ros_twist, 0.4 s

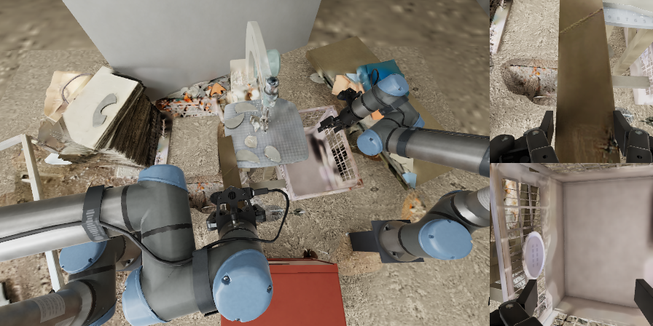R 461 -308 383, 5 34 -94, 16 -93 -33, 87. L 97 95 585, 48 7 -87, 14 -99 0, 56. Camera 1 74 1143, 38 -2 -92, -3 -100 1

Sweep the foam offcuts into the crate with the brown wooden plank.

right_twist: {linear: {x: 0.000, y: 0.000, z: 0.000}, angular: {x: 0.00, y: 0.00, z: 0.00}}
right_gripper: {position: 0.087}
left_twist: {linear: {x: 0.006, y: -0.056, z: 0.001}, angular: {x: 0.00, y: 0.00, z: 0.07}}
left_gripper: {position: 0.016}
